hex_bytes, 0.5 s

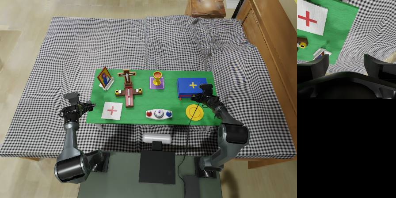R 346 956 543, -2 75 66, -100 -2 -1, 34. L -356 887 420, -15 85 50, -96 0 -29, 71. Camera 1347, 1 88 47, 100 -2 0

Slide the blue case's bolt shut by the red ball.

8B4B0C8947CB7F67F49988008008008008008002C5
